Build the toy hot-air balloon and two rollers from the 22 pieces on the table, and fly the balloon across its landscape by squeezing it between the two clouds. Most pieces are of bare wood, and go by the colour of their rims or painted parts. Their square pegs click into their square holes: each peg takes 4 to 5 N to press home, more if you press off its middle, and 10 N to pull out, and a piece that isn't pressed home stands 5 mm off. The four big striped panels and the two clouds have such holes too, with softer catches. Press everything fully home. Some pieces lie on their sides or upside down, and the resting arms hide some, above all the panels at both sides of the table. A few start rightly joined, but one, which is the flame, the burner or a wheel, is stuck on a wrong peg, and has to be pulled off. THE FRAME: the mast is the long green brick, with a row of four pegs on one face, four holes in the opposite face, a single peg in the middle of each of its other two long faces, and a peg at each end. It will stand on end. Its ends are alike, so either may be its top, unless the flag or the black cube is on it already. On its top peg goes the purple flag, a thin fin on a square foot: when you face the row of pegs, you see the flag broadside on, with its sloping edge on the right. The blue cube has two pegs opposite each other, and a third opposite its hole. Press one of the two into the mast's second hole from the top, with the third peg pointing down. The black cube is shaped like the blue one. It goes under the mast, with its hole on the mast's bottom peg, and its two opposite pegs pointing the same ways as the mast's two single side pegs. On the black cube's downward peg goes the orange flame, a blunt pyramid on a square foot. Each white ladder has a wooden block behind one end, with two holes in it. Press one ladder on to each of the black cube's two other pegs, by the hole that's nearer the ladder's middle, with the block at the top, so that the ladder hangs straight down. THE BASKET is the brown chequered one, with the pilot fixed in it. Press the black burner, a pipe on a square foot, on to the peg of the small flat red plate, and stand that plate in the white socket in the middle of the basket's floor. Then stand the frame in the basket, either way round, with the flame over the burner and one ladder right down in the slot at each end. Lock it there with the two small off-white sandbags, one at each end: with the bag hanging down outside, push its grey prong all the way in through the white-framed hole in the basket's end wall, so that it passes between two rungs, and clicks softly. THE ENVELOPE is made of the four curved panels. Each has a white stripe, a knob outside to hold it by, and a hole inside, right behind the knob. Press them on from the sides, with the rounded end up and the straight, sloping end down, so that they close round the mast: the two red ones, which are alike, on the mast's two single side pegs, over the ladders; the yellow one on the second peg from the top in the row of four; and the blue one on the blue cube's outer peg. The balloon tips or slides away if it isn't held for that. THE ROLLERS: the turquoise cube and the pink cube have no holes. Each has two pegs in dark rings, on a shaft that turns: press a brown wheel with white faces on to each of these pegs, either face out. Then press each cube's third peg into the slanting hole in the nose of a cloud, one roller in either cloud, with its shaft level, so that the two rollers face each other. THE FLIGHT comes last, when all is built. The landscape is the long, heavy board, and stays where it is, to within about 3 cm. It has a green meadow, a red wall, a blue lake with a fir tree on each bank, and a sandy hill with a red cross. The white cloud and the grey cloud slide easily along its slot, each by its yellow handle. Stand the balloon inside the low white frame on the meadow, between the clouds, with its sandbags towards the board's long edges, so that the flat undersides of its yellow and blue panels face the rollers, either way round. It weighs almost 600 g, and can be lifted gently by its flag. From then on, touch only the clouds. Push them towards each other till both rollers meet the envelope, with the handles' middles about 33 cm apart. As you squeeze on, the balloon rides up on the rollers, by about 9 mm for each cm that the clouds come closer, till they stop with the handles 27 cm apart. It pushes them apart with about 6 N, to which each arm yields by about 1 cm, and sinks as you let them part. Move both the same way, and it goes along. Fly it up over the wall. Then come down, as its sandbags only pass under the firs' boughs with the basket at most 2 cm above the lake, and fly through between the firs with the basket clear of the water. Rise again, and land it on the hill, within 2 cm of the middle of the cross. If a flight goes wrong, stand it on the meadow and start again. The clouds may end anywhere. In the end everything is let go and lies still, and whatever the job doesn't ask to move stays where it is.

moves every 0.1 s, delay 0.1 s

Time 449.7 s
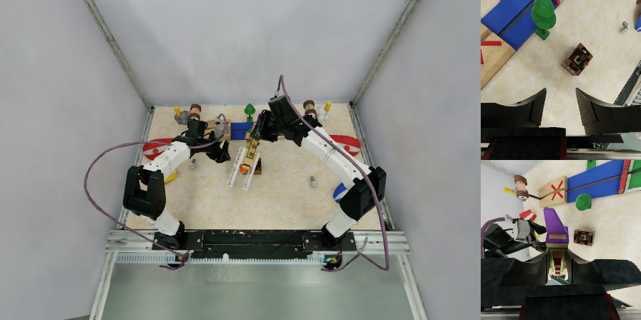C561 R509680380454567558584554505031 L479715378569565532561471426064

R505469509536503488490 L501500502
R505467509536505488490 L501500502
R506466509536507489490 L501500502
R507463509536509489490 L501500502
